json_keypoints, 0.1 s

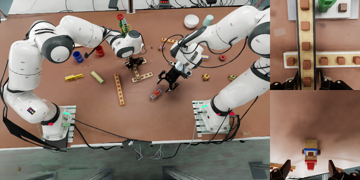R 159 -191 64, -43 56 -70, -80 -61 0, 80. L 359 -9 18, -1 0 -100, 30 -95 0, 42. Camera -257 11 1030, 39 -1 -92, -5 -100 -1
{"right": {"points": [210.7, -258.8, 148.0, 198.8, -160.6, 63.5, 119.0, -221.4, 63.7]}, "left": {"points": [359.9, -8.9, 138.0, 368.3, -38.8, 17.9, 349.2, 20.7, 18.1]}}

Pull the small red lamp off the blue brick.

{"right": {"points": [211.2, -259.0, 147.8, 198.7, -161.0, 63.4, 119.5, -221.5, 63.7]}, "left": {"points": [359.8, -6.0, 141.0, 368.7, -35.9, 21.0, 349.2, 23.7, 21.1]}}
